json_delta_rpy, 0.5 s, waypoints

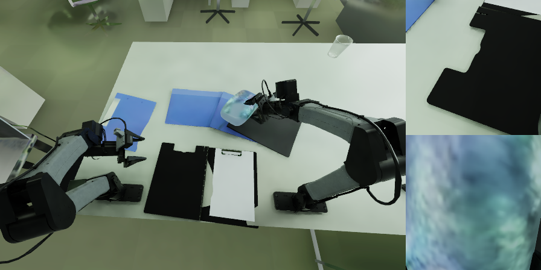R 379 -179 116, 43 62 -66, -44 -49 -75, 74. L 164 276 112, 25 -83 -50, -96 -30 0, 89. Camera -85 -1 727, 46 4 -89, 5 -100 -2

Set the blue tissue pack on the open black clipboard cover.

{"right": {"position": {"x": -116.0, "y": 155.6, "z": 9.4}, "rotation": {"roll": -0.5, "pitch": -3.6, "yaw": 6.6}, "grip": 0.72}, "left": {"rotation": {"roll": -0.1, "pitch": 0.0, "yaw": 0.0}, "grip": 0.92}}
